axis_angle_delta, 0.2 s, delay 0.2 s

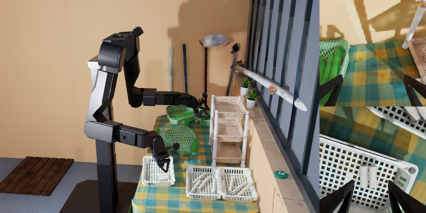R 379 -297 69, 25 9 -96, 41 -91 2, 54. L 601 263 155, 84 8 -54, 1 -99 -14, 99. Base. Camera 526 -1745 921, -11 93 -34, 99 12 0

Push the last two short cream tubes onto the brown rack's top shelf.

right position: -0.1 0.3 -0.1; rotation: 0.94 0.34 0.00 0.4; gripper: 5.5
left position: 0.0 0.0 0.0
